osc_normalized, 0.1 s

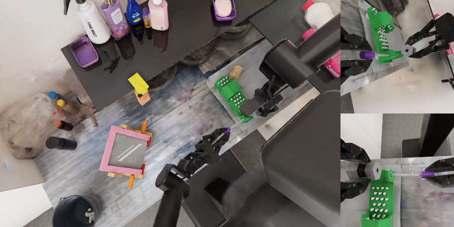R 140 -274 131, -18 -9 -98, 98 -1 -18, 34. L 141 -116 66, 8 -95 -30, -97 0 -26, 18. Camera 188 155 950, 18 -12 -98, -56 -83 0

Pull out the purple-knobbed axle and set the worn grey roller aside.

[0.012, 0.018, 0.032, 0.000, -0.005, 0.024, 1.00, 0.000, 0.000, 0.000, 0.000, 0.000, 0.000, 1.00]
